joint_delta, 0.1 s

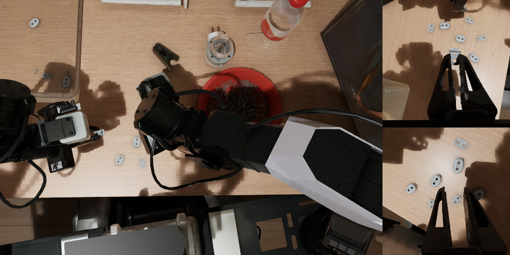R joints 53 111 -56 6 -3 34, 237 -25 72, 23 34 -91, 32 -91 -27, 18. L joints -31 98 -38 -8 -30 46, 233 83 130, 7 -72 -69, -100 -10 1, 8. Camera 149 -19 850, 10 -9 -99, -14 -99 8

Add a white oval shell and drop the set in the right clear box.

R535528496490430542506 L586475476595456582495
